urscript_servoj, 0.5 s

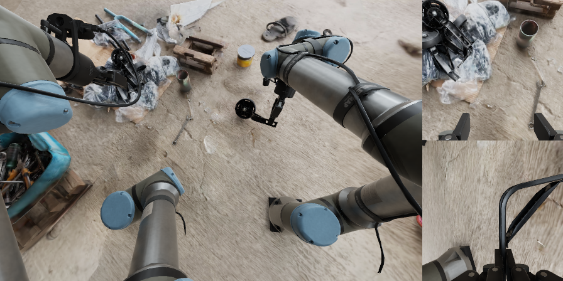R joints -72 -106 -102 -101 112 -60, 377 -222 148, -65 20 -73, 68 -28 -68, 7. L joints -56 -56 -117 -79 79 37, 378 336 362, 38 -1 -92, -8 -100 -2, 73. Camera 76 -2 770, 31 5 -95, 6 -100 -3
servoj([-1.2620, -1.8500, -1.7811, -1.7655, 1.9578, -1.0431]) # right
rq_move(236) # right
servoj([-0.9827, -0.9779, -2.0417, -1.3764, 1.3720, 0.6371]) # left
rq_move(42) # left

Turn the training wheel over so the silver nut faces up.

servoj([-1.3515, -2.2975, -1.3216, -2.3721, 2.0066, -1.4841]) # right
rq_move(255) # right
servoj([-1.2827, -1.1308, -2.2086, -1.2042, 1.5178, 0.5170]) # left
rq_move(104) # left
